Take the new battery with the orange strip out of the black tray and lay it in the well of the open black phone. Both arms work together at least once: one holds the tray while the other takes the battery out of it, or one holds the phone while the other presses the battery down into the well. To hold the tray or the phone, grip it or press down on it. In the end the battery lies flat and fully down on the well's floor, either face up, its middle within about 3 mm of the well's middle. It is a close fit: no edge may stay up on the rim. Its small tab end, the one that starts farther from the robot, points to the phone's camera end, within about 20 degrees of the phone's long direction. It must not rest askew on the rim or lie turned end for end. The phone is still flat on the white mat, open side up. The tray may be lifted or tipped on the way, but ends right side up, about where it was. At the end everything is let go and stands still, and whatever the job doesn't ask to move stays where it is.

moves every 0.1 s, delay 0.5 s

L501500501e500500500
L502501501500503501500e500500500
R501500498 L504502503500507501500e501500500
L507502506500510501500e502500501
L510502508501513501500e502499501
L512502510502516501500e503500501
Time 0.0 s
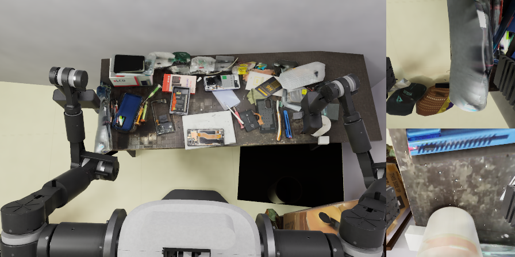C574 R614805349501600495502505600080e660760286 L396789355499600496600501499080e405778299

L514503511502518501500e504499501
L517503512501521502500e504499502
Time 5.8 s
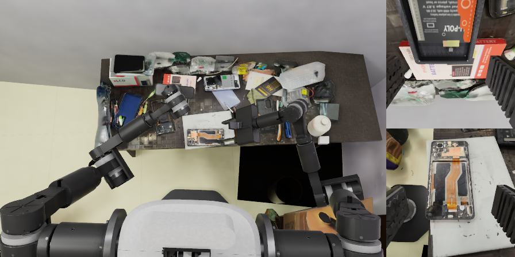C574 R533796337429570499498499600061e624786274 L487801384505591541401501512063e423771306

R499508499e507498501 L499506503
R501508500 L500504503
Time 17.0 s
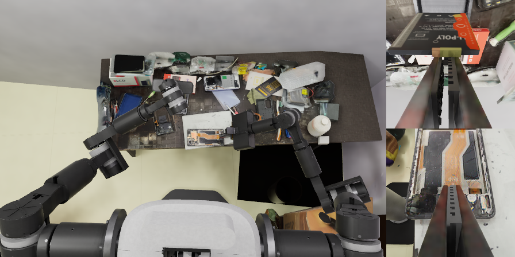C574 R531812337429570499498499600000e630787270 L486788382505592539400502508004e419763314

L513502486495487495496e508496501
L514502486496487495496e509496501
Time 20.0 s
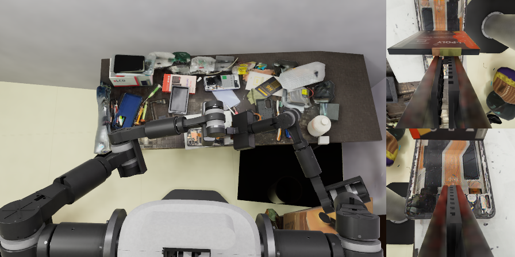C574 R531812337429570499498499600000e630787270 L514790335493600501501501400004e443751315

hold
hold
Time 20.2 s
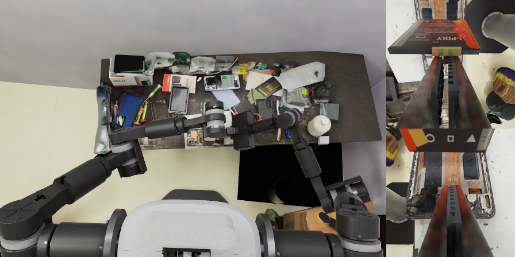C574 R531812337429570499498499600000e630787270 L514790334493600501501501400004e443751315

hold
hold
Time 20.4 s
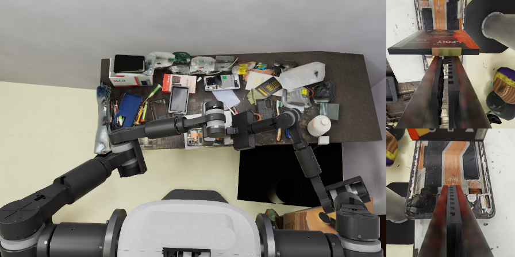C574 R531812337429570499498499600000e630787270 L514790334493600501501501400004e443751315

hold
hold
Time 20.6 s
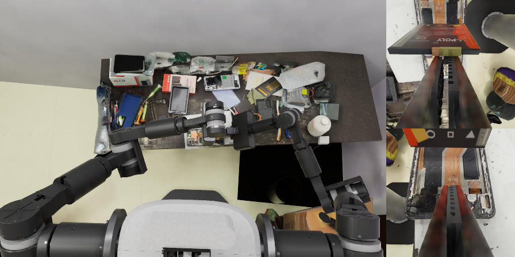C574 R531812337429570499498499600000e630787270 L514790334493600501501501400004e443751315

hold
hold
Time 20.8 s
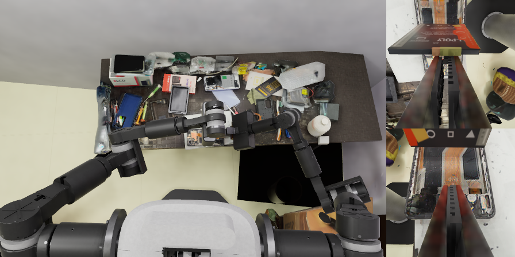C574 R531812337429570499498499600000e630787270 L514790334493600501501501400004e443751315

hold
hold
hold
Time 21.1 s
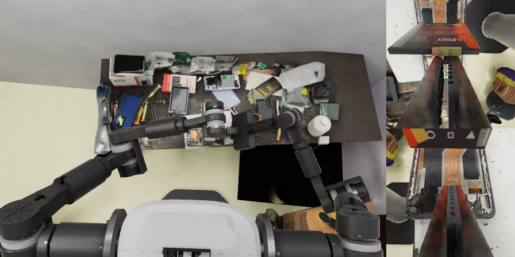C574 R531812337429570499498499600000e630787270 L514790334493600501501501400004e443751315

hold
hold
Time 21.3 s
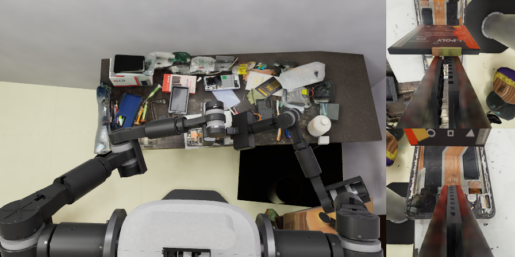C574 R531812337429570499498499600000e630787270 L514790334493600501501501400004e443751315

hold
hold
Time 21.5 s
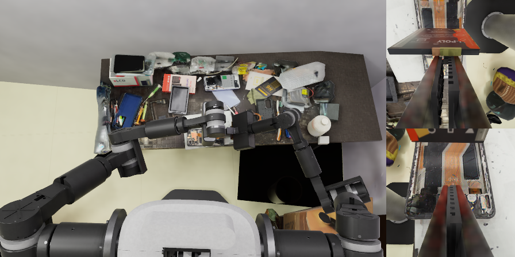C574 R531812337429570499498499600000e630787270 L514790334493600501501501400004e443751315

hold
hold
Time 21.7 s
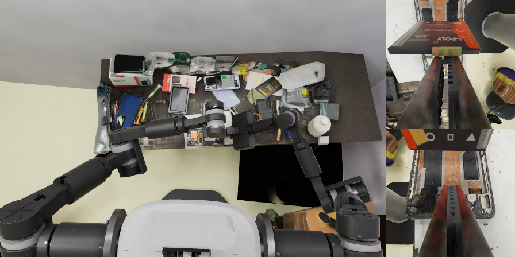C574 R531812337429570499498499600000e630787270 L514790334493600501501501400004e443751315

hold
hold
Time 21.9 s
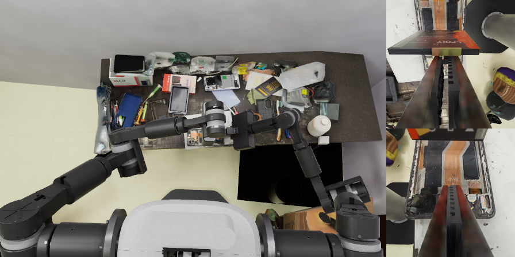C574 R531812337429570499498499600000e630787270 L514790334493600501501501400004e443751315

hold
hold
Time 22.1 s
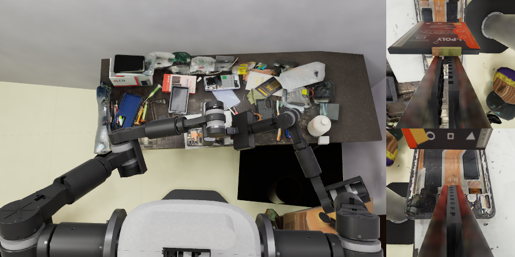C574 R531812337429570499498499600000e630787270 L514790334493600501501501400004e443751315

L501501500
L501502500
L501502499
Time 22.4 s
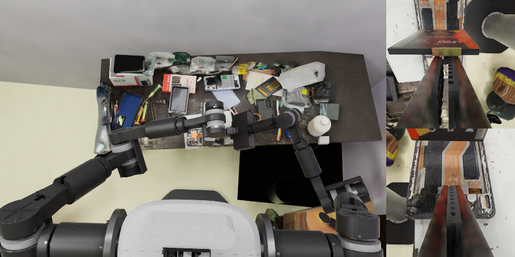C574 R531812337429570499498499600000e630787270 L514790334493600501501501400004e443751315

L501502500
L501503500
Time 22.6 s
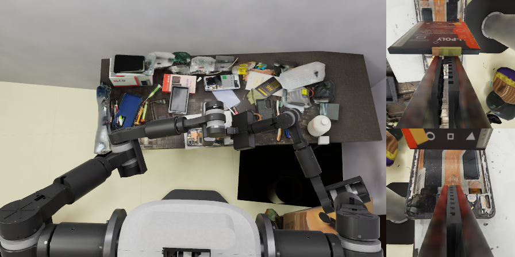C574 R531812337429570499498499600000e630787270 L514790334493600501501501400004e443751315

L501503500
L501502500
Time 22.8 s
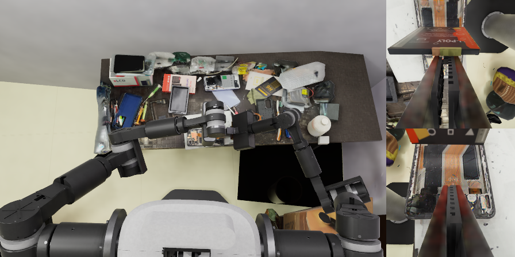C574 R531812337429570499498499600000e630787270 L514790334492600501501501400004e443751315

L501502500501500500496
L501503500
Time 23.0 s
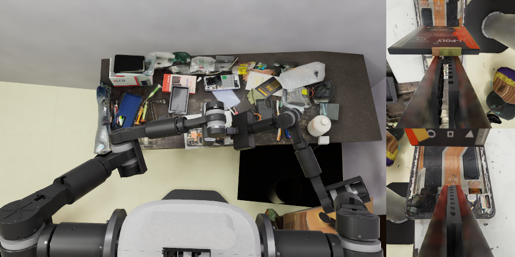C574 R531812337429570499498499600000e630787270 L514790334492600501501501400004e443751315

L501503500
L501502500
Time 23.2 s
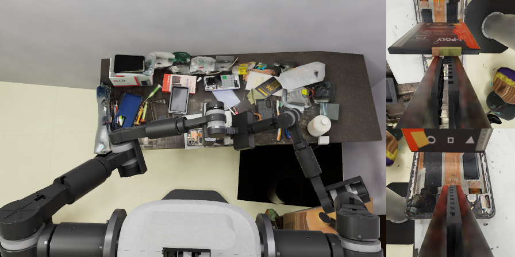C574 R531812337429570499498499600000e630787270 L514791334492600501501501400004e443751315

hold
hold
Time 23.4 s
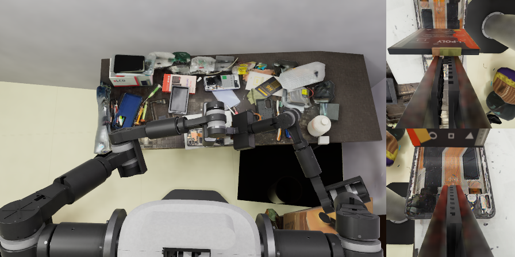C574 R531812337429570499498499600000e630787270 L514791335492600501501501400004e443751315

hold
hold
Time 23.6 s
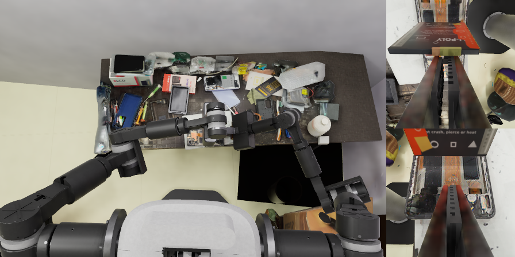C574 R531812337429570499498499600000e630787270 L514791335492600502501502400004e443751315

hold
hold
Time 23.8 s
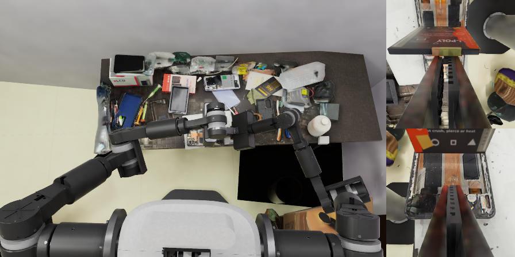C574 R531812337429570499498499600000e630787270 L515791335492600502501502400004e443751315

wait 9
L500502500
L500504499
L500507499
L500509500
L494506500
L488503499500500499496e493516492
L486502500e492518490
